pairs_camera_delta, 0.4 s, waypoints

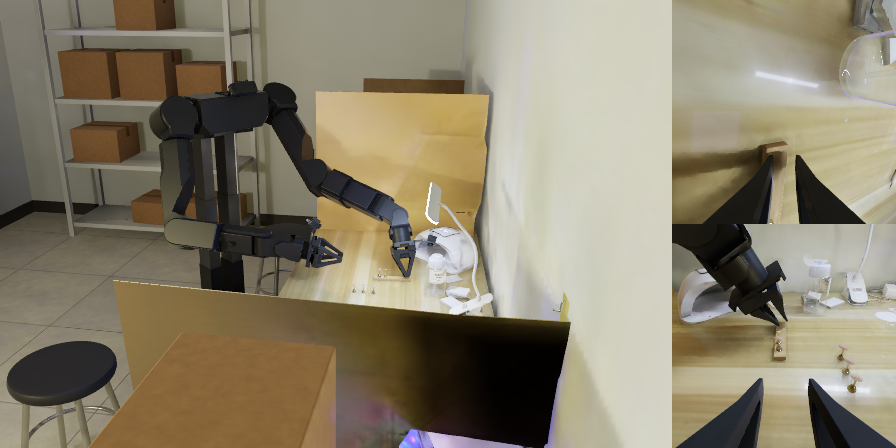R 8 98 1845, 98 21 -2, -9 35 -93, 34. L 212 147 1854, 14 98 -16, 1 -16 -99, 17. Camera 797, 0 -94 -34

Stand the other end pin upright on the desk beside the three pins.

R: position x=+113 y=+37 z=+14 rotation rx=+0.7 ry=-8.1 rz=+12.1 grip=+1 | L: position x=-1 y=+2 z=+1 rotation rx=+0.3 ry=-0.3 rz=+0.5 grip=-1
